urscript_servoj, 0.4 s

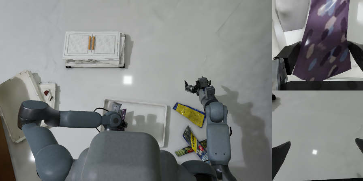R joints -71 60 33 93 18 -29 -20, 536 -326 224, 78 22 -59, 28 -96 0, 101. L joints 14 -52 76 -103 -121 8 -60, 274 96 82, 10 -2 -99, -10 -99 1, 73. Camera 36 -27 1518, 30 2 -95, 5 -100 0
servoj([-1.2394, 1.0487, 0.5797, 1.6284, 0.3197, -0.4995, -0.3489]) # right
rq_move(0) # right
servoj([0.2440, -0.9153, 1.3316, -1.7940, -2.1148, 0.1407, -1.0523]) # left
rq_move(71) # left

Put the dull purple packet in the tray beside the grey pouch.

servoj([0.2676, -0.9409, 1.3381, -1.7427, -2.1013, 0.1300, -1.0342]) # left
rq_move(107) # left
